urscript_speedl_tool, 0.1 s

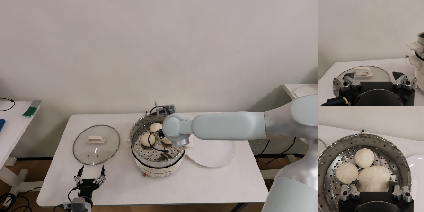R 34 738 508, -9 87 49, 98 -1 18, 65. L -312 836 397, -8 24 97, 100 6 6, 90. Camera 1001, 0 73 68, 100 0 0

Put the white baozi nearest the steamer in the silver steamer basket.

speedl(in_tool([-0.106, -0.102, 0.074, -0.08, -0.01, 0.16]), a=5) # right
rq_move(112) # right
speedl(in_tool([0.000, 0.000, 0.000, 0.00, 0.00, 0.00]), a=5) # left
rq_move(0) # left
